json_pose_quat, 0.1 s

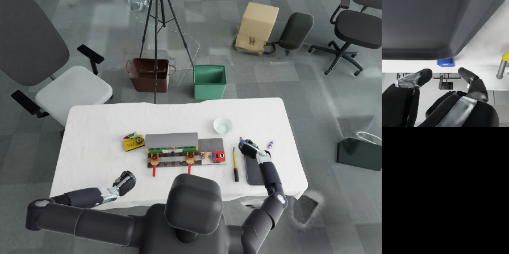R 512 -310 25, 84 12 -53, -15 99 0, 40, tips 17 11 127, 21 80 147, 6 39 86, -11 34 83, -29 33 81. L 248 308 131, 79 23 -57, 29 -96 0, 27, tips -35 10 128, -33 69 144, -11 34 85, 6 36 82, 22 39 80. Camera -10 -12 1197, 46 2 -89, 7 -100 2
{"right": {"position": [0.512, -0.310, 0.025], "rotation": [0.482, -0.064, 0.873, 0.035], "gripper": 0.040, "thumb": [0.017, 0.011, 0.127], "index": [0.021, 0.080, 0.147], "middle": [0.006, 0.039, 0.086], "ring": [-0.011, 0.034, 0.083], "little": [-0.029, 0.033, 0.081]}, "left": {"position": [0.248, 0.308, 0.131], "rotation": [0.066, -0.877, -0.131, -0.458], "gripper": 0.027, "thumb": [-0.035, 0.010, 0.128], "index": [-0.033, 0.069, 0.144], "middle": [-0.011, 0.034, 0.085], "ring": [0.006, 0.036, 0.082], "little": [0.022, 0.039, 0.080]}}

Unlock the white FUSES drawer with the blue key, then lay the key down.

{"right": {"position": [0.512, -0.309, 0.019], "rotation": [0.483, -0.067, 0.873, 0.035], "gripper": 0.048, "index": [0.021, 0.079, 0.147]}, "left": {"rotation": [0.066, -0.877, -0.130, -0.458], "gripper": 0.034}}
